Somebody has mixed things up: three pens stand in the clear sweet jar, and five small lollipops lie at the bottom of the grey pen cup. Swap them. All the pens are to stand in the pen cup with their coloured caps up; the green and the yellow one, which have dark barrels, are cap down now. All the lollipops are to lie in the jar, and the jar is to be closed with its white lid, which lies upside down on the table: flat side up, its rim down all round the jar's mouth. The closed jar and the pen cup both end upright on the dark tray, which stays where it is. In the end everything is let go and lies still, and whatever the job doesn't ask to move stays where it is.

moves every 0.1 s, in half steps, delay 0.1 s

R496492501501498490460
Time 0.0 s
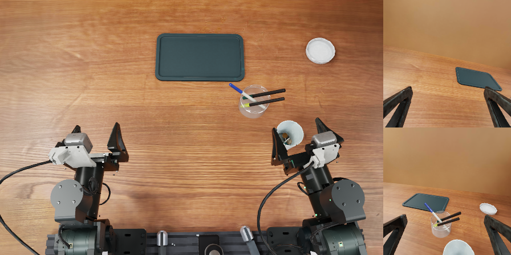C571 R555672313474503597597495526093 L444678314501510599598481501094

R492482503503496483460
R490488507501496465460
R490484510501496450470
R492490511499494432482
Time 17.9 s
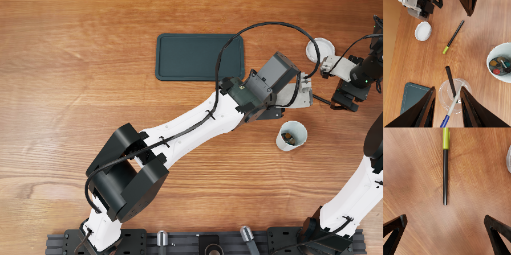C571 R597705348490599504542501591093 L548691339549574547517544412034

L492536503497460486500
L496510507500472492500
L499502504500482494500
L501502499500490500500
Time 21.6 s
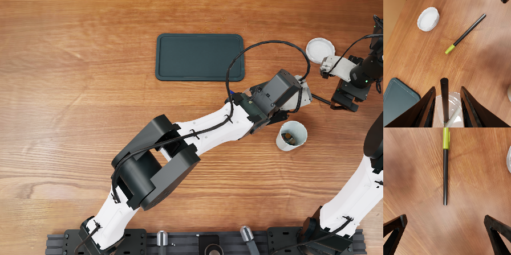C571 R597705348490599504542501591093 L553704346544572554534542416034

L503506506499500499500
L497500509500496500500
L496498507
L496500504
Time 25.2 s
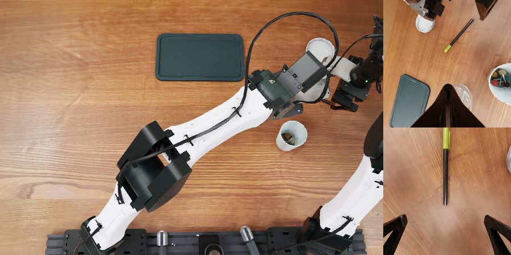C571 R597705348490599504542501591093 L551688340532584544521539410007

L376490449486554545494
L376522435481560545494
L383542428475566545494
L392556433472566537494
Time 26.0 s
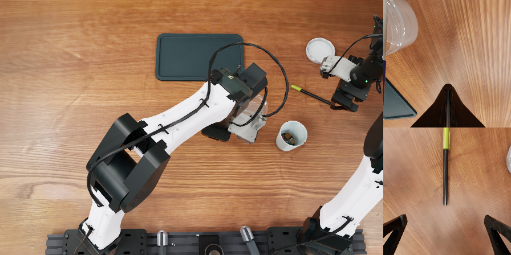C571 R597705348490599504542501591093 L510707323495600508463505407007

L481576482484528502494
L500556492491520497494
L516536501496514493494
L516518510501510493494
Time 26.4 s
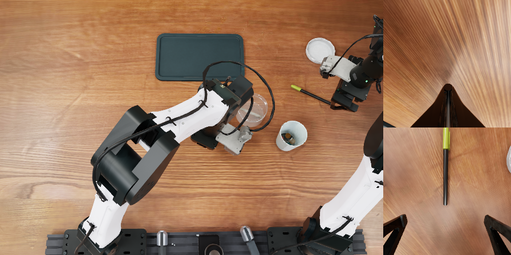C571 R597705348490599504542501591093 L505720322492600503453499412007

L510510510503508497494
L506504506501506499494
L503502503
L504500501
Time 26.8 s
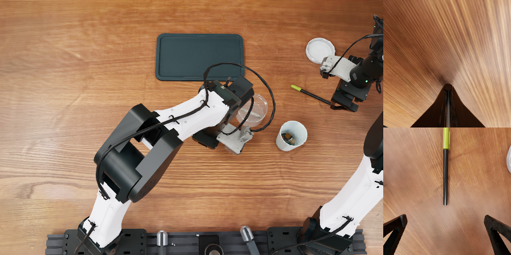C571 R597705348490599504542501591093 L506722323493600504452500412007

L504500501500506497494
L504500501
hold
hold
hold
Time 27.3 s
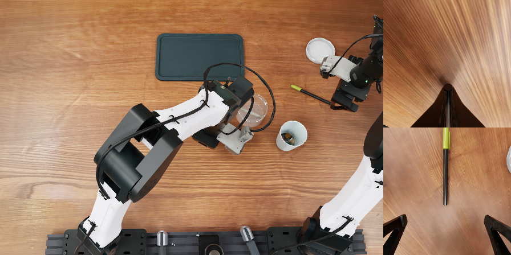C571 R597705348490599504542501591093 L507722324494600505450501413007

hold
hold
hold
R500498486504500507500 L500500500500498500520
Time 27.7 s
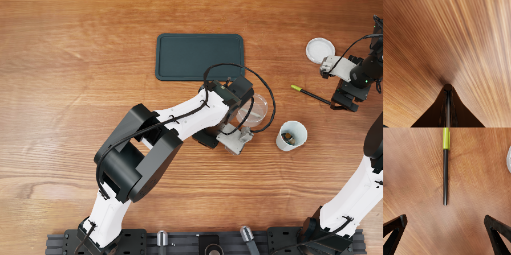C571 R597705348490599504542501591093 L507722324494600505449501414007

R501498473509502514500 L501498499500498500520
R488498438513506530500 L503498500500498500514
R477488418522508541500 L503498500
R457474401532510553500
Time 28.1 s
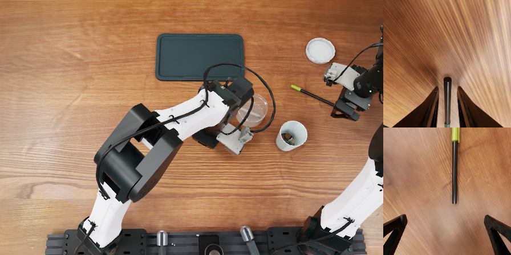C571 R597708339478597506547505588093 L507722324494600505449501414025

R442468399540512562500
R426468399549514565500 L511464506504500496500
R416466409556516563500 L521428513508500491500
R407466423563520559500 L526404511508498489500
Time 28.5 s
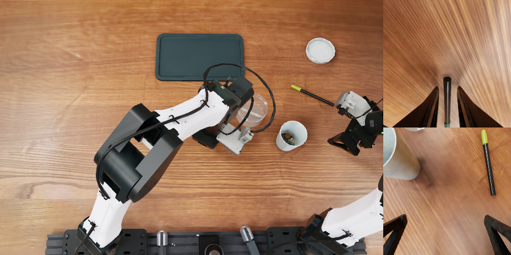C571 R592707321454586523555507583093 L507721323493600504449500414025

R407466434568522553500 L530390510510496484500
R416474448565522545500 L526388508508488477509
R425478460560520536500 L521396507504480470509
R443484478546514528500 L518426504501464462500
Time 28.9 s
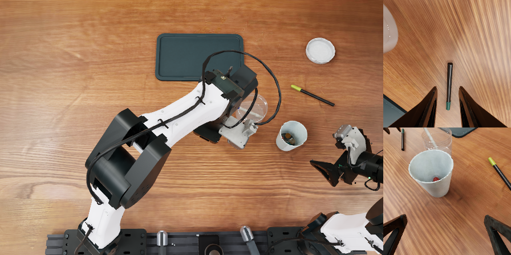C571 R580705308441561552567501574093 L508709324497600505452503412032

R457488489531510522500 L517450503498452453500
R476488499521504513500 L516466498494442446500
R482492499513502507500 L514472491488436444500
R486494497507502504500 L515468490488434441500
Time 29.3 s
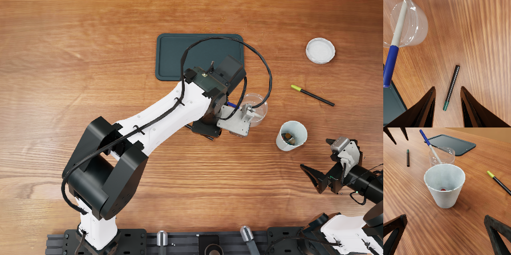C571 R575704306439547564571498570093 L509705326520597509480513403034

R487498496506500503500 L518462490487432439500
R489498497 L517462489484432439500
R490498496 L515464490482432438500
R491498497 L513466487481432439500
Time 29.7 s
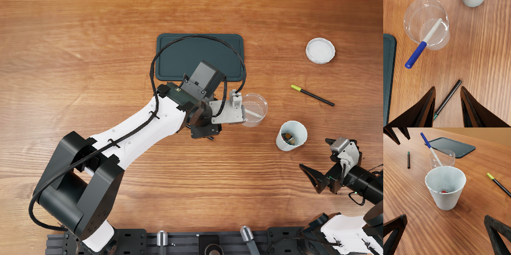C571 R575704306438546564571498570093 L511703326542589518513514402034

R496498499 L511468489480432438500
L517470483480434441500
L520474480480436444500
L517476483480434444500
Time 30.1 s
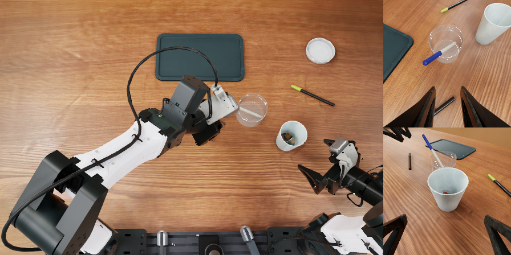C571 R574704306438544565571497570093 L514700326560572534548501412034

L513478487480432444500
L503496494475428445500
L496514499471426449500
L494514503473424448500
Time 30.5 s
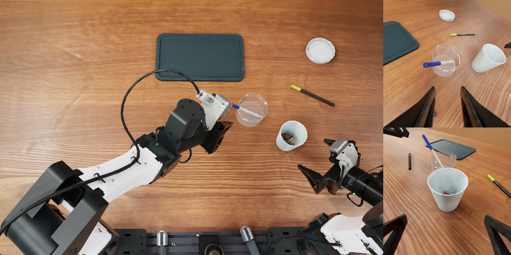C571 R574704306438544565571497570093 L518698324567552553571475435034

L493512504475422448500
L489504509478420448500
L486498511481420445500
L496482530487422442500
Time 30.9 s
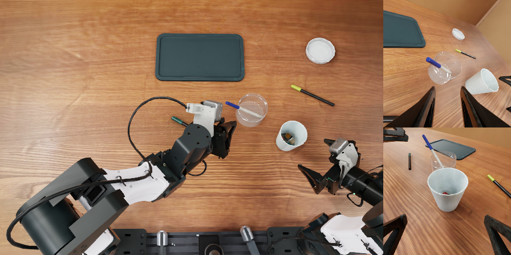C571 R574704306438544565571497570093 L521698323561541568578451460034

L506468542491426441500
L505476549494436452500
L505478549497448460500
L482502547498462479500
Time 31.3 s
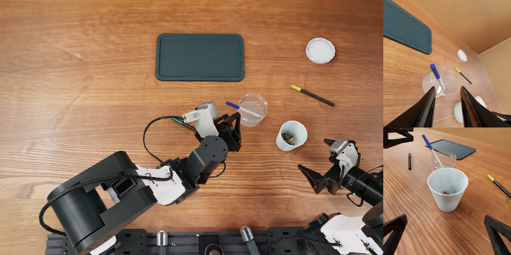C571 R574704306438544565571497570093 L524697328545532583572431488034

L468516544499472493500
L473508533500482497500
L483494526503486497500
L497482514504492496500
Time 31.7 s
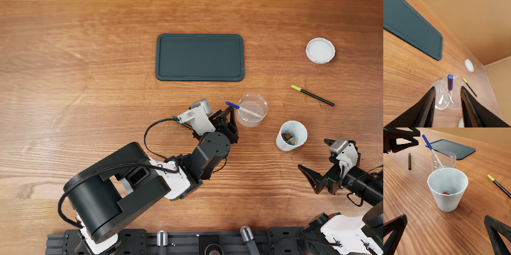C571 R574704306438544565571497570093 L520701333536534587570429499034

L502482513506494497500
L503482511506494497500
L503484511506494497500
L500488508
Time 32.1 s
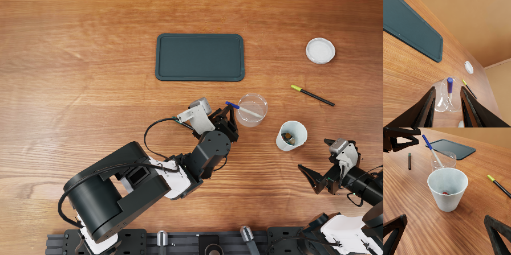C571 R574704306438544565571497570093 L520700333535533588569428499034

L500494503
L501496501
hold
hold
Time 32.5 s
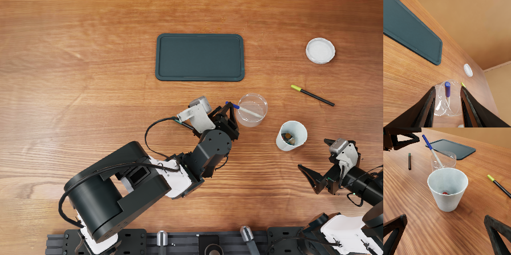C571 R574704306438544565571497570093 L520699334533531589569428500034

hold
hold
R489500506500498500500 L507496482499498501500
R479500513500494500500 L512492462497494500500
R469506523 L514488449499488499500
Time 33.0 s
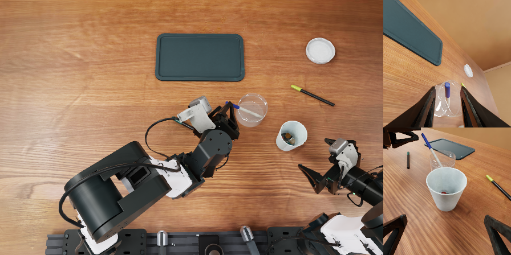C571 R574704306439545566571494570093 L520700334532532589570429501034

R462512530496498507500 L511476449503482494500
R456528530486504514500 L500480469504478493500
R451542527475508520500 L493490485504478493500
R451544524469510523500 L490494496503482494500
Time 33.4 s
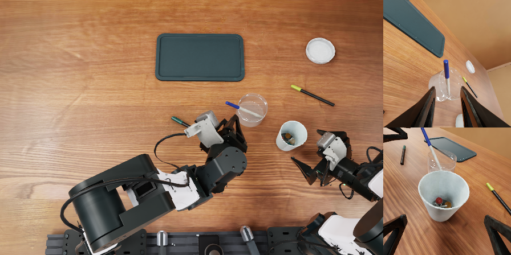C571 R570707313440545566567482572093 L523700326526533591570429505034

R454544522468512524500 L493500496500490497500
R461538517472512523500 L496504496
R465532513473510521500 L499504493
R479522510480510517500 L500504494
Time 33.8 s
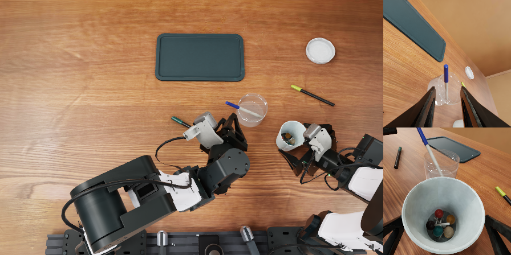C571 R563712319439544565569489572093 L522699327522531593568427508034

R493512510489510511500 L501504493
R496510504490508507500 L503502494
R493512499489504506500 L501500496
R493512496490502504500
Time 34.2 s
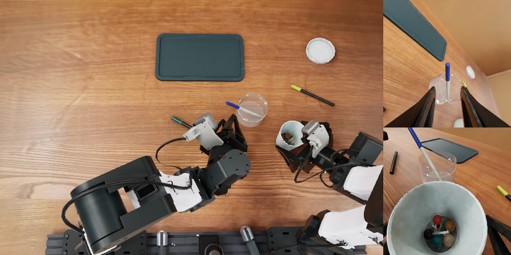C571 R563712320440543567571492569093 L522700326521532592569428509034

R494512497492500503500
R494510497492500503500
R494510497492500503500
R496508499493500501500
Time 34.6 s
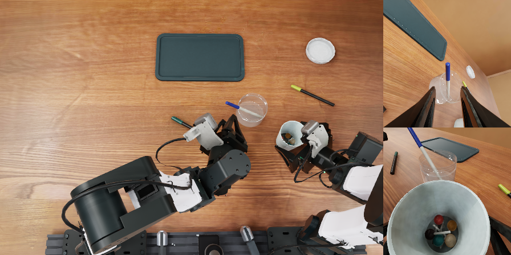C571 R563712320439544566572494569093 L522700326521532592569428509034

R499506501
hold
hold
R501498504
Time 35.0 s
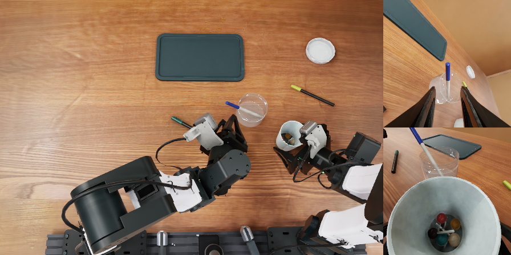C571 R562713319439545565572497569093 L522700326521532592569428509034

R501496504
R501496504
R501496504
R501496504
R503498503
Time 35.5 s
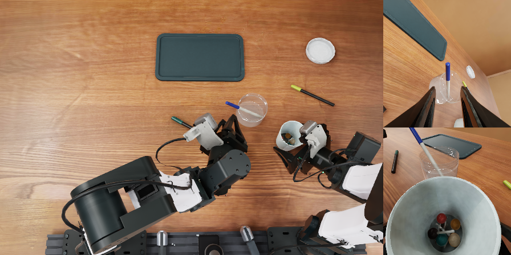C571 R562713320439545565572497569093 L522700326521532592569428509034

hold
hold
hold
hold
R500500500501500501460 L503490500500494497500
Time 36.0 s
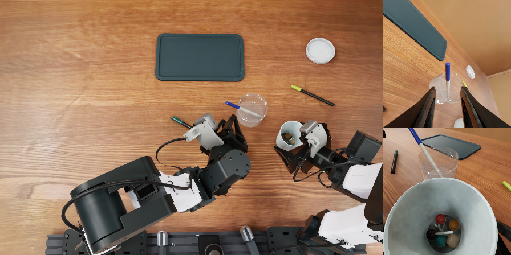C571 R562713320439545565572496569093 L522700326521532592569428509034

R500500500501500501460 L504482501499490493500
R499500499501500501460 L510486504496480493500
R500500500500500500460 L514492506494470494500
R499500499500500500460 L518490507499458493500
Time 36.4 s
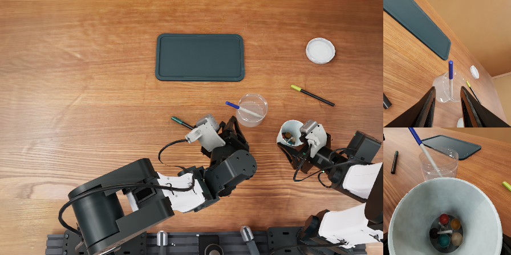C571 R562713320439545565572496570063 L522701325516537592571431515034

R499500499500500500460 L520490508503450491500
L517492511510448490500
L513492513517448489500
L509492511520458489500
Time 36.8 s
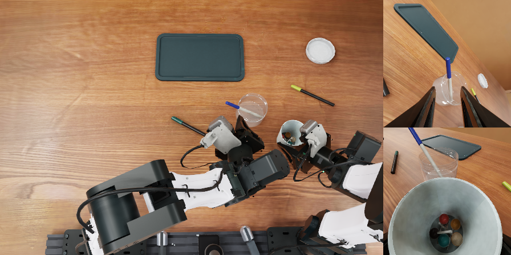C571 R562713320439545565572496570063 L526700325495540592570436531034

L507494510520468489500
L503498508515480490500
L503502508513486493500
L500506506508492497500
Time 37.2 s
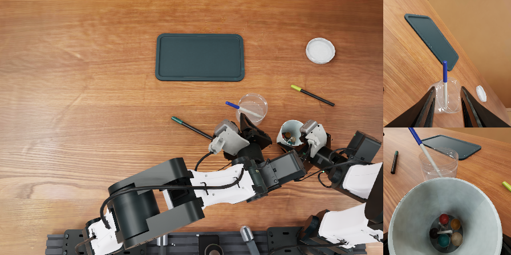C571 R562713320439545565572496570063 L527698326483534592563432537034

L501510504506494500500
L501512504
L503512503
L501510501
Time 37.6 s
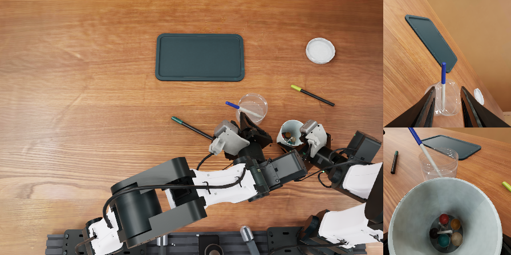C571 R562713320439545565572496570063 L527698326481532593561430537034

L501504501
hold
hold
hold
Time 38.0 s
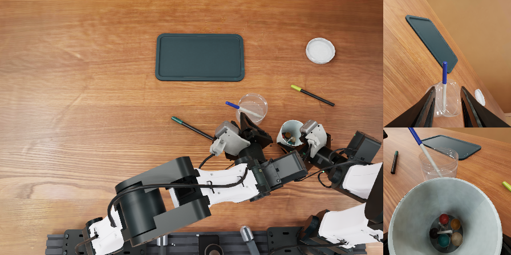C571 R562713320439545565572496570063 L527698327480531593561430536034

hold
L485500510497502497500
L470498519496504493500
L466502520496512499500
L466498520494518503500
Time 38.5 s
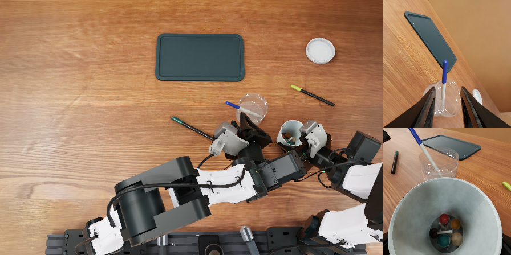C571 R562713320439545565572496569063 L527699327483531594558426535034

L472494520496530507500
L475498520497538511500
L475504523497546517500
L479510524496550521500
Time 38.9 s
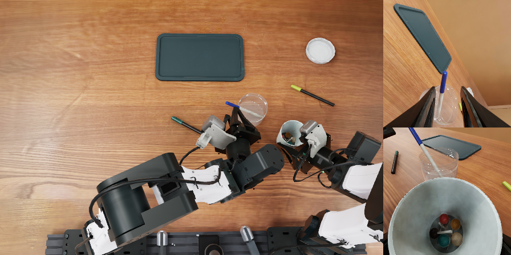C571 R562713320439545565572496569063 L523698331495528596555421526034

L483532526492548526500
L490550527489544526500
L514532528493534518500
L534518528497526511500
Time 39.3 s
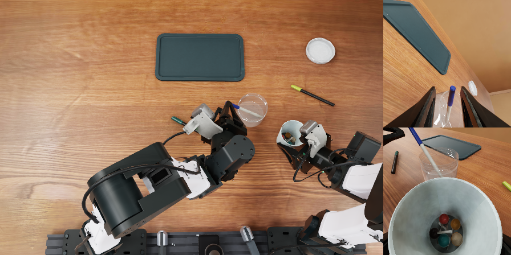C571 R562713320439545565572496569063 L519702336509529595564425517034

L536504521500520506500
L530494518500514500500
L513498513500510500500
L506498508500506500500
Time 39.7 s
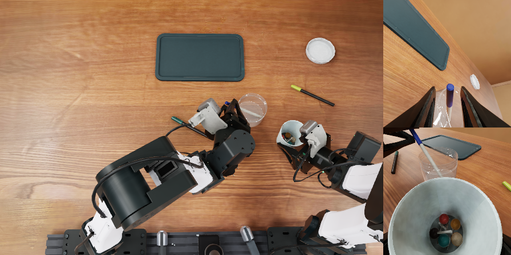C571 R562713320439545565572496569063 L524704338515531594568427513034

L501500507499506501500
L501498507
L501496507
L500496506
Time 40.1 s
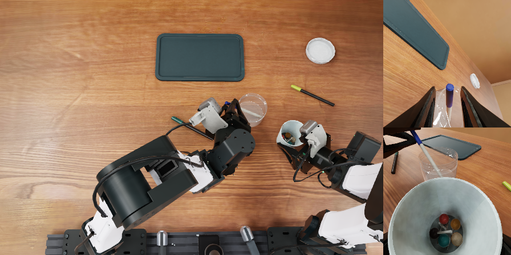C571 R562713320439545565572496569063 L524704339516531594568428513034

L501496504
L501496501
L501494501
L500494500
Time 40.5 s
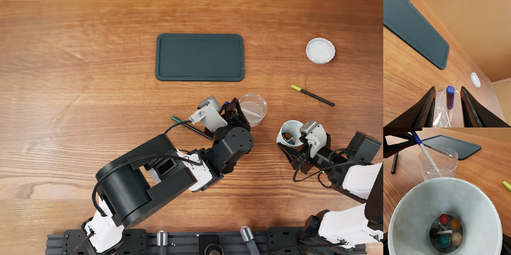C571 R562713320439545565572496569063 L524705339518532593569428512034

L500494500
L499494501
L499494501
L499494501
L500496500
L500496500
R509474514506500497490 L500496500501500499466
R516450527511500494490 L500496500501500499466
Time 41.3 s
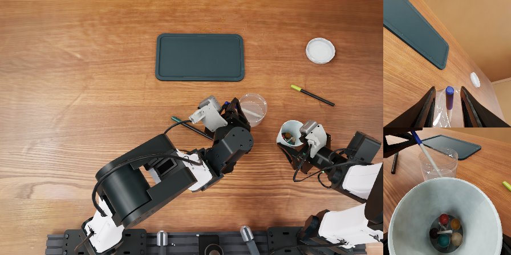C571 R562713320439545565572497569063 L524704340518532593569428511023

R517430537514496486490 L499498499500500500489
R515420545514490480490 L499500499500500500492
R513434558508480466490 L499500499500500500492
R511450572502470455490 L499500499500500500492
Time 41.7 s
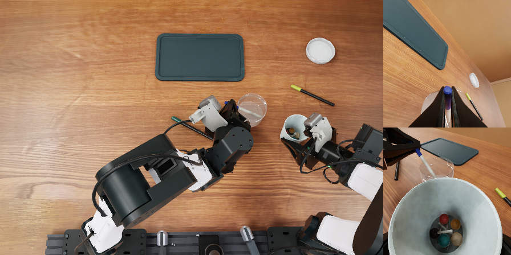C571 R563705322439548563571497571063 L524704340518531593568428511009

R516464595504462436490
R524474607505456424490
R521492593505460415490 L483494492499500507492
R519506575505464412490 L467490482496500513492
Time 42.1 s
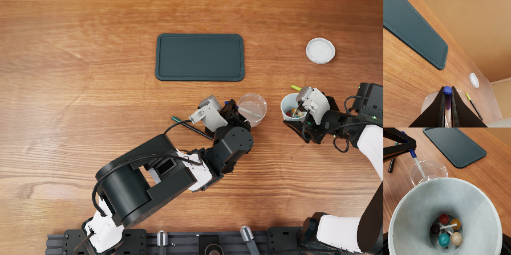C571 R562699334443567548552485584063 L524704339518531593568428511009

R515500548505480412490 L463470483494500511492
R516486535509494414490 L466454492497500509492
R519480527511502421490 L475418503501500501492
R521472527513506426490 L482394510503502497492
